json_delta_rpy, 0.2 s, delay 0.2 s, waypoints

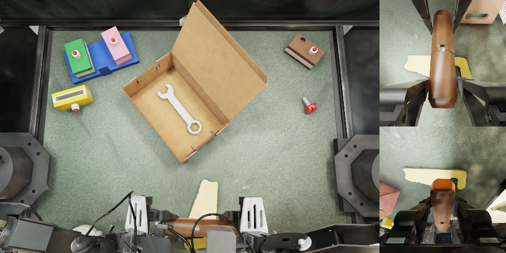R -120 -71 102, 0 48 -87, -100 1 1, 36. L -118 38 108, -1 -70 -71, -100 2 -1, 36. Camera -1 2 712, 18 1 -98, 1 -100 0

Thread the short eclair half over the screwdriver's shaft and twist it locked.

{"right": {"position": {"x": 0.7, "y": 9.7, "z": 7.8}, "rotation": {"roll": 1.9, "pitch": 0.2, "yaw": 0.4}, "grip": 0.00}, "left": {"position": {"x": 1.9, "y": 1.9, "z": 1.7}, "rotation": {"roll": -0.1, "pitch": 0.5, "yaw": 0.2}, "grip": 0.00}}
